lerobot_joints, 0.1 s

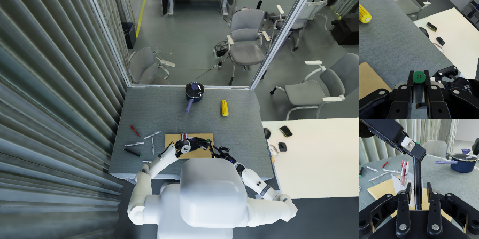R joints -3 -47 45 -106 53 -2 -8, 359 -142 183, 70 69 -17, 70 -71 0, 32. L joints -30 7 -47 -101 -29 15 -49, 386 -112 238, 33 -83 -46, -67 -54 50, 15. Camera 2 47 1259, 47 3 -88, 3 -100 -2
{"right_j1.pos": -3.2, "right_j2.pos": -47.3, "right_j3.pos": 44.8, "right_j4.pos": -106.0, "right_j5.pos": 53.0, "right_j6.pos": -2.4, "right_j7.pos": -7.8, "right_grip.pos": 37, "left_j1.pos": -29.6, "left_j2.pos": 7.2, "left_j3.pos": -46.5, "left_j4.pos": -100.9, "left_j5.pos": -28.7, "left_j6.pos": 14.9, "left_j7.pos": -48.9, "left_grip.pos": 17}

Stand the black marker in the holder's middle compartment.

{"right_j1.pos": -3.1, "right_j2.pos": -47.3, "right_j3.pos": 45.0, "right_j4.pos": -106.1, "right_j5.pos": 53.0, "right_j6.pos": -2.5, "right_j7.pos": -7.8, "right_grip.pos": 38, "left_j1.pos": -29.6, "left_j2.pos": 7.2, "left_j3.pos": -46.5, "left_j4.pos": -100.9, "left_j5.pos": -28.7, "left_j6.pos": 14.9, "left_j7.pos": -49.0, "left_grip.pos": 0}
